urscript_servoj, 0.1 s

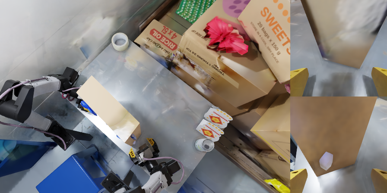R joints -24 95 34 -41 -67 -104, 231 -164 57, 30 88 -37, 95 -32 1, 84. L joints 20 97 37 -34 67 94, 258 164 54, 29 -87 -41, -95 -32 0, 85. Camera 240 -185 1011, 20 16 -97, 63 -78 0
servoj([-0.4155, 1.6567, 0.5868, -0.7189, -1.1693, -1.8111]) # right
rq_move(26) # right
servoj([0.3575, 1.6908, 0.6472, -0.5954, 1.1635, 1.6403]) # left
rq_move(25) # left

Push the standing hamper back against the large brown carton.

servoj([-0.4380, 1.6780, 0.5312, -0.6714, -1.1667, -1.8200]) # right
rq_move(23) # right
servoj([0.3811, 1.7044, 0.5941, -0.5587, 1.1760, 1.6610]) # left
rq_move(26) # left
